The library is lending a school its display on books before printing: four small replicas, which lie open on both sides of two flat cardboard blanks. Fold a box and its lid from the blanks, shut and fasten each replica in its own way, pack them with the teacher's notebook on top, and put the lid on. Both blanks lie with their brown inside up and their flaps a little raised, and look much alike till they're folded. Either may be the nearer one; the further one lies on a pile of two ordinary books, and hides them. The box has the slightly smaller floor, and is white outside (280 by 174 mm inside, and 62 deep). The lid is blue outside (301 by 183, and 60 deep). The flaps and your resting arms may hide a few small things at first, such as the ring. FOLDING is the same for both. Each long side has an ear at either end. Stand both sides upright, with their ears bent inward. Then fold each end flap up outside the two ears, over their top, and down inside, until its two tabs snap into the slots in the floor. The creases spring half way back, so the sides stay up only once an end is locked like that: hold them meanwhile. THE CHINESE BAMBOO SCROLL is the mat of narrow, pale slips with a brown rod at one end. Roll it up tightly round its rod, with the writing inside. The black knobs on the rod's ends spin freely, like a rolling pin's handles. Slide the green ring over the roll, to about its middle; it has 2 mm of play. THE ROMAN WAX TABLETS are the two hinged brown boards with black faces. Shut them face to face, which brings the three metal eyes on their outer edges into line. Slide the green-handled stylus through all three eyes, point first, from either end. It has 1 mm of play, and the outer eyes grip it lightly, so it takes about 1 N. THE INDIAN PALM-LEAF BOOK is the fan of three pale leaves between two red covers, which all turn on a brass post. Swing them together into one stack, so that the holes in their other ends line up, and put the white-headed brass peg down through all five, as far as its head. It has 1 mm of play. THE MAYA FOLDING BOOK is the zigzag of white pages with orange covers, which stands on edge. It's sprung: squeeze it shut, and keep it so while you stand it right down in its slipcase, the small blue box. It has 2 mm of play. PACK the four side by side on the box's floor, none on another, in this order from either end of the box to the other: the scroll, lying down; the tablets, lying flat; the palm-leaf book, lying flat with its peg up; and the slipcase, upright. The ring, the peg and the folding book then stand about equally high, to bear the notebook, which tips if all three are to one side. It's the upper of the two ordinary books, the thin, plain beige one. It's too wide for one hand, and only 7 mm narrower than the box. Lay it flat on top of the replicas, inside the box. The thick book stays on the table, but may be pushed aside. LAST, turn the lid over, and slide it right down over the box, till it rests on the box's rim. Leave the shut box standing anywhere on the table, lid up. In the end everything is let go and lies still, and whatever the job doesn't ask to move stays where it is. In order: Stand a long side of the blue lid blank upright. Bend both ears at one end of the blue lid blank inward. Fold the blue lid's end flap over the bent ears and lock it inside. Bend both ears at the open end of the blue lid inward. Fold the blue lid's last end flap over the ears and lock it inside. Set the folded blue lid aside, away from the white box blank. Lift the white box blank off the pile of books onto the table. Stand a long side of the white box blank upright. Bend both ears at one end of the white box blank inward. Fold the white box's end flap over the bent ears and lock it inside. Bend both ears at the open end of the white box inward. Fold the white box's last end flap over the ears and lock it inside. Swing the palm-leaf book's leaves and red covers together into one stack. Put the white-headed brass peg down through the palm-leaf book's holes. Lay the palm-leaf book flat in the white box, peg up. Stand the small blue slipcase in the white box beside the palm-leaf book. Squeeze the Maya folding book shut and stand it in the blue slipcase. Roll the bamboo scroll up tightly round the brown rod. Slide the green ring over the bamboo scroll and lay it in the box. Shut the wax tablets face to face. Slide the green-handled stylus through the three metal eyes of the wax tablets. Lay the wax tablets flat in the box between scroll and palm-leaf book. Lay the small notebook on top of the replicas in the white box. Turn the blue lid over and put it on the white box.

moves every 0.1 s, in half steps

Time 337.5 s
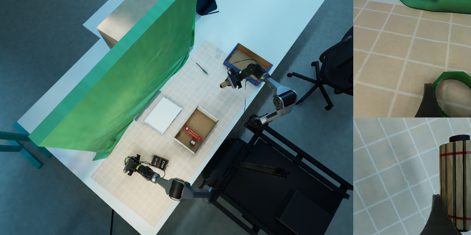C578 R589774372458591502454477586036 L414799239426559532540501592046

R446448423498510524490 L508406502505502512490
R450468426493506519490 L512400501507502514490
R463478450495504513490 L514434501506500510490
R463480450495504513490 L522440503511500507490
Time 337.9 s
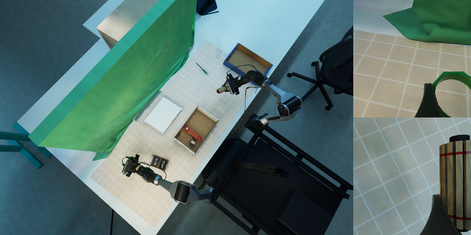C578 R582770361451587500458476588036 L415785239422553533541502591046

R458482443492502515490 L530438505516498504490
R453482431490502516490 L537426509521498505490
R463482448493500513490 L528438511519498507490
R463482448491500512490 L539444520521502505490
